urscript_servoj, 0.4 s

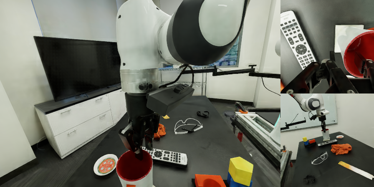R joints 6 13 16 -131 -2 146 49, 506 218 124, 3 8 -100, 42 90 9, 40. Camera 425 455 360, 28 -92 -28, -96 -25 -12
servoj([0.0996, 0.2191, 0.2862, -2.2821, -0.0419, 2.5465, 0.8480])
rq_move(137)

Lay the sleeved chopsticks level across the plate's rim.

servoj([0.0402, 0.0750, 0.2529, -2.3186, 0.0347, 2.4320, 0.7840])
rq_move(138)
